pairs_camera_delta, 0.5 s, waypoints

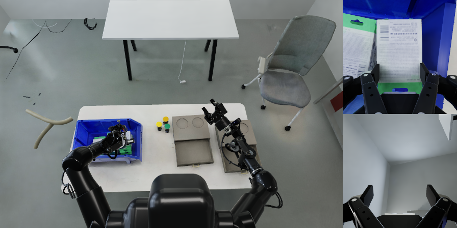R 191 -57 1078, -58 -80 19, -35 45 82, 88. L -286 182 1229, -2 19 98, 99 -15 5, 66. Camera 1275, 1 -49 -87

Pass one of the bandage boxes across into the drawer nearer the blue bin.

R: position x=-46 y=+77 z=-5 rotation rx=-6.3 ry=-2.7 rz=-10.7 | L: position x=+49 y=-26 z=-86 rotation rx=-2.9 ry=+17.8 rz=-18.2 grip=-5
